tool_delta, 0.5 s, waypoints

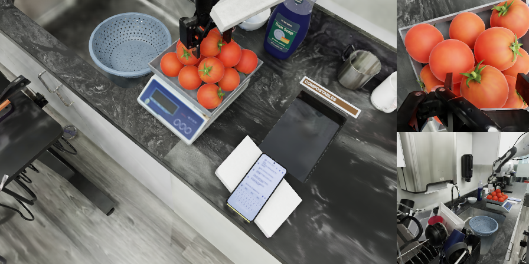R 58 492 431, 6 100 -5, -83 2 -56, 78. Camera 672, 5 91 41, 100 -6 0

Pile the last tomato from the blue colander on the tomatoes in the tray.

R497509459501501500499
